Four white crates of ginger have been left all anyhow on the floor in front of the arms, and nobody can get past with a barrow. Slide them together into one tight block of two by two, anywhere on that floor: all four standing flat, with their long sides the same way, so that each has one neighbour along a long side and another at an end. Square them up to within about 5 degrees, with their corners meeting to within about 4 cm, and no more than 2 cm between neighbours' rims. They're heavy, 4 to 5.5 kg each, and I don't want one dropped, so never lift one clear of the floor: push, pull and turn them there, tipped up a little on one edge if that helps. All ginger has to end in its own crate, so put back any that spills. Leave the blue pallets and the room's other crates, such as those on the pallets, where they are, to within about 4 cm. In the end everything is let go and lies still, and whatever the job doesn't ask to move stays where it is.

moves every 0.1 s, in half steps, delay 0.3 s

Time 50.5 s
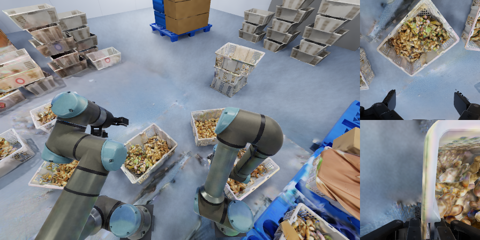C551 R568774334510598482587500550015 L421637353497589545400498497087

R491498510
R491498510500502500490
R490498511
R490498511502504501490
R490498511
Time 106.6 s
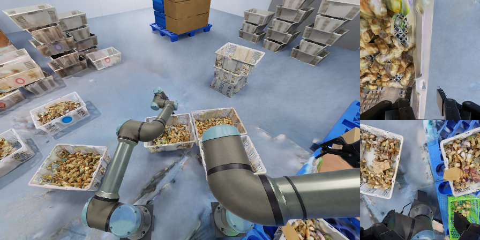C551 R632627293481598493537500407088 L481760484538592507486498599040

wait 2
L485502499497498501500
L449504496497490503500
L391508487493480508500
L334512473490468511500
L285510454487458515500
L249512430484450516500
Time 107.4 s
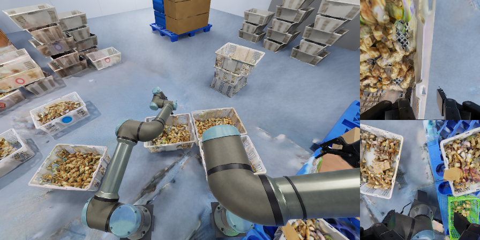C551 R632627293481598493537500407088 L473761483535593507481500598040

L222512398482444517500
L210512364481440519500
L313506403487462513500
L318504381487460515500
L300504341482452515500
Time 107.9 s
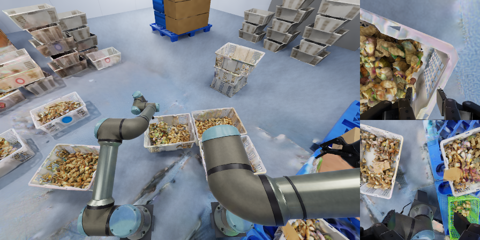C551 R632627293481598493537500407088 L423763467522597505449507585040

L322506355485456514500
L340500346487458513500
L339502310485454514500
L360502330485460512500
L385498331486464510500
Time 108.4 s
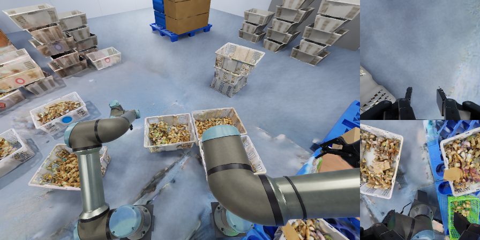C551 R632627293481598493537500407088 L379764437510600499422508562040

L392498311485460512500
L372496243480448515500
L408494274483456513500
L434496310486464510500
L458496358491472510500
